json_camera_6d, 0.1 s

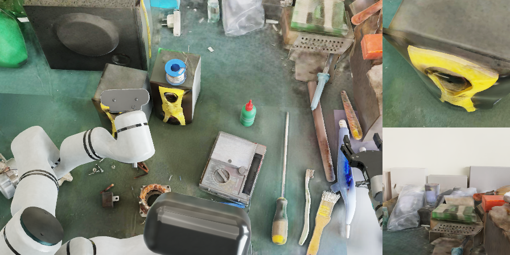R 389 31 1045, -5 -74 67, 100 -6 1, 64. L -148 41 1134, -14 10 99, 99 -4 14, 0. Camera 1106, 0 -45 -89
{"right": {"position": [0.389, 0.031, 1.045], "rotation": [-0.037, -0.670, -0.741, 0.998, -0.064, 0.008], "gripper": 0.064}, "left": {"position": [-0.148, 0.041, 1.134], "rotation": [-0.053, -0.994, 0.096, 0.989, -0.039, 0.142], "gripper": 0.000}}

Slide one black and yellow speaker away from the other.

{"right": {"position": [0.389, 0.031, 1.045], "rotation": [-0.037, -0.670, -0.741, 0.998, -0.064, 0.008], "gripper": 0.064}, "left": {"position": [-0.109, 0.036, 1.150], "rotation": [-0.064, -0.991, -0.120, 0.971, -0.090, 0.222], "gripper": 0.000}}
